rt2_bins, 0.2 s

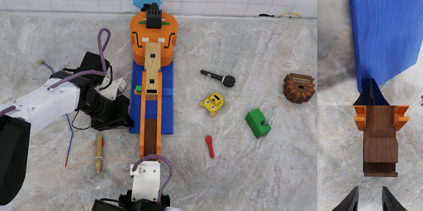R 183 23 65, 58 1 -82, 1 -100 -1, 26. L 375 67 23, 0 -59 -81, -1 -81 59, 0. Camera 1 8 841, 47 -2 -88, 1 -100 2

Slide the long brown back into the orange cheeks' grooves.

0 127 128 128 128 128 128 182 128 128 128 128 128 128 255
